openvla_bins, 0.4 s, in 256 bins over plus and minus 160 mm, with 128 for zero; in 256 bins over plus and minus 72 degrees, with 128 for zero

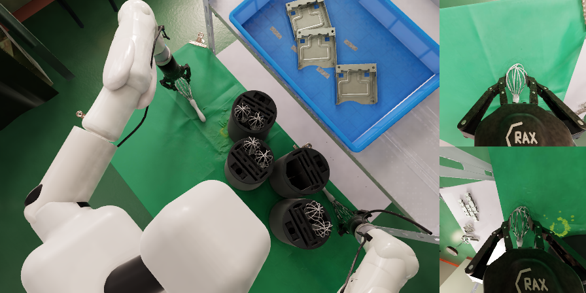R 464 258 1055, 20 4 98, -79 60 14, 48. L -149 -244 1164, 14 18 97, 85 -53 -3, 48. Camera 1109, 0 -20 -98

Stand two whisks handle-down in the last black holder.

122 124 117 132 124 142 96 138 130 110 128 136 135 94
